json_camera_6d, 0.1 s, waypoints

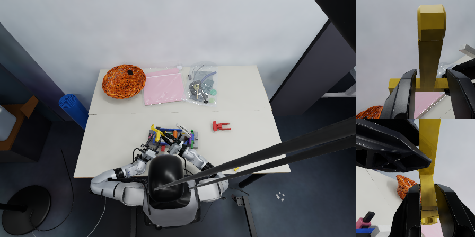R -74 83 940, -81 -59 1, 56 -77 -30, 13. L -100 88 911, 51 -86 8, 83 51 23, 26. Camera 1046, -2 -49 -87
{"right": {"position": [-0.074, 0.083, 0.940], "rotation": [-0.188, 0.236, -0.953, 0.556, -0.775, -0.301], "gripper": 0.013}, "left": {"position": [-0.100, 0.088, 0.911], "rotation": [0.236, 0.050, -0.970, 0.828, 0.513, 0.228], "gripper": 0.026}}

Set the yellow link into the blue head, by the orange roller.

{"right": {"position": [-0.074, 0.084, 0.941], "rotation": [-0.183, 0.235, -0.955, 0.551, -0.780, -0.298], "gripper": 0.000}, "left": {"position": [-0.099, 0.081, 0.911], "rotation": [0.239, 0.058, -0.969, 0.832, 0.503, 0.235], "gripper": 0.027}}
